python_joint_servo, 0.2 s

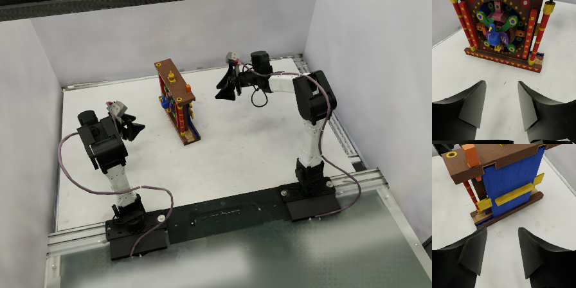R joints 13 101 64 12 -59 -19, 402 -74 191, 27 94 -22, 96 -28 -3, 49. L joints 17 92 33 41 74 19, 352 250 145, 54 -84 -9, -84 -54 -3, 50. Camera -595 162 1148, 61 -14 -78, -22 -98 0
right.servo_j([0.221, 1.760, 1.121, 0.211, -1.036, -0.339])
right.gripper.move(0.049)
left.servo_j([0.300, 1.599, 0.572, 0.715, 1.298, 0.328])
left.gripper.move(0.050)

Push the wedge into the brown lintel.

right.servo_j([0.208, 1.716, 1.078, 0.308, -1.014, -0.282])
right.gripper.move(0.050)
left.servo_j([0.306, 1.610, 0.570, 0.716, 1.305, 0.325])
